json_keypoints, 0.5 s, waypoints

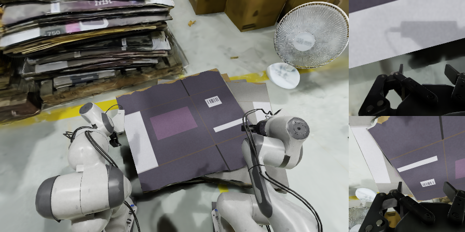R 347 -367 392, 46 -1 -89, 0 100 -1, 85. L 359 344 167, 2 -22 -98, -99 -16 2, 84. Camera -96 4 1191, 53 2 -85, 5 -100 1
{"right": {"points": [291.8, -366.6, 498.4, 347.4, -419.9, 392.5, 347.6, -314.9, 391.8]}, "left": {"points": [357.0, 370.9, 284.3, 307.7, 336.2, 168.2, 410.6, 352.8, 166.3]}}

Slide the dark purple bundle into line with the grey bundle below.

{"right": {"points": [376.5, -385.3, 464.2, 421.2, -404.0, 353.3, 425.9, -372.5, 354.4]}, "left": {"points": [356.6, 369.3, 274.3, 341.2, 340.3, 157.6, 375.9, 345.6, 157.0]}}
